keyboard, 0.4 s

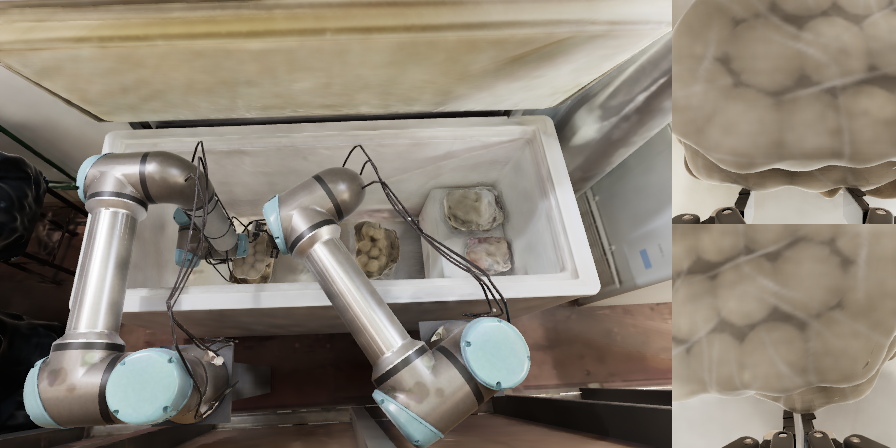R -242 1406 438, -17 97 -19, 9 21 97, 7. L -413 1419 443, 23 97 -10, -9 -8 -99, 68. Camera 1529, -1 93 36, 100 1 0

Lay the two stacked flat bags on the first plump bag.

R> d3 f4 s1 x1 L> a3 f2
